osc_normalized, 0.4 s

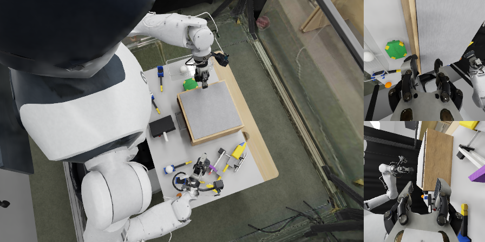R 271 -210 147, 71 69 -14, 6 -25 -97, 57. L 379 120 185, 0 -40 -92, -1 -92 40, 42. Camera 145 -257 1072, 8 25 -96, 95 -32 0

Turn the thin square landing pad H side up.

[-0.114, 0.083, -0.021, 0.216, 0.040, -0.011, 0.34, -0.001, -0.018, 0.005, -0.015, 0.006, 0.004, 0.33]
